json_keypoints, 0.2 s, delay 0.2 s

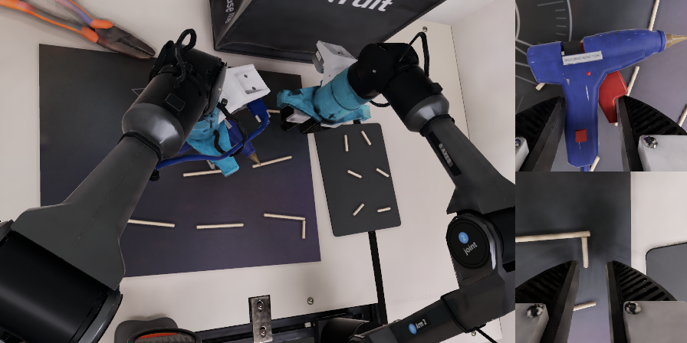R 373 -236 29, -4 0 -100, -9 -100 1, 23. L 334 -44 58, -1 -37 -93, -89 -42 18, 45. Camera 153 195 720, 17 -44 -88, -9 -90 43
{"right": {"points": [377.3, -235.6, 149.0, 374.5, -214.4, 29.0, 370.6, -257.3, 29.2]}, "left": {"points": [336.1, 1.3, 168.8, 305.6, -57.5, 63.6, 363.3, -29.9, 51.6]}}

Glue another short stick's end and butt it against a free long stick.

{"right": {"points": [358.2, -295.6, 166.4, 356.7, -273.6, 46.4, 354.0, -317.5, 46.5]}, "left": {"points": [336.2, 1.1, 168.9, 325.7, -48.2, 59.5, 343.5, -39.7, 55.8]}}
